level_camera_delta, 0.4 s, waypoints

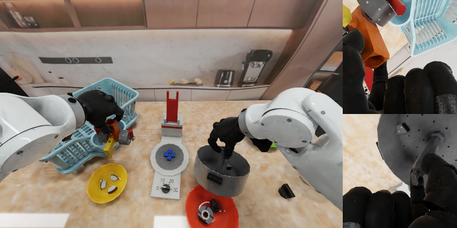R 159 423 229, -12 88 -45, 24 -42 -88, 16, tips 0 -138 182, -4 -160 182, -10 -141 106, 3 -138 95, 18 -131 88. L -183 338 283, 18 98 -1, 9 -1 100, 25, tips -4 135 182, -2 172 178, -14 141 92, 4 140 85, 17 139 82. Camera 615, 0 71 70, 100 0 0

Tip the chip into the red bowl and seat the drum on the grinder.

R489486450487496505484t500499500l500500500 L500500500500500500481t500500500i500501500m500500500
